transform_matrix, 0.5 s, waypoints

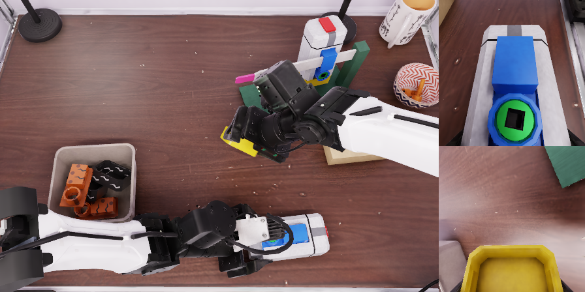R 312 -50 91, 20 49 -85, -18 -83 -53, 73. L 125 -86 36, 10 -82 -57, -99 -12 0, 74. Camera 3 0 723, 43 0 -90, 0 -100 0
right matrix: 0.964 -0.178 0.195 0.312 -0.254 -0.832 0.494 -0.050 0.074 -0.526 -0.847 0.091; gripper: 0.073
left matrix: 0.070 -0.993 0.095 0.125 -0.567 -0.118 -0.815 -0.086 0.821 0.003 -0.571 0.036; gripper: 0.074

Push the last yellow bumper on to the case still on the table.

right matrix: 0.484 -0.844 -0.232 0.284 -0.716 -0.535 0.448 -0.063 -0.502 -0.051 -0.863 0.069; gripper: 0.031
left matrix: 0.265 -0.894 0.362 0.128 -0.516 -0.448 -0.730 -0.083 0.815 0.006 -0.580 0.037; gripper: 0.032
